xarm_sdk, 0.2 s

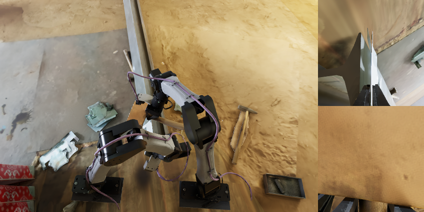R 306 25 221, -20 38 -90, 93 -21 -30, 25. L 182 14 121, 41 43 -80, 4 87 49, 2. Camera -134 -44 1023, 53 3 -85, 5 -100 0
right.set_servo_cartesian([306.1, 24.5, 221.2, -161.7, -18.2, 71.6])
right.set_gripper_position(235)
left.set_servo_cartesian([182.4, 14.2, 121.3, 148.7, 19.6, 165.6])
left.set_gripper_position(18)

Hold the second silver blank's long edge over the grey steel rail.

right.set_servo_cartesian([305.9, 24.4, 221.2, -161.7, -18.2, 71.6])
right.set_gripper_position(0)
left.set_servo_cartesian([178.4, 14.2, 109.4, 149.6, 18.7, 166.2])
left.set_gripper_position(0)
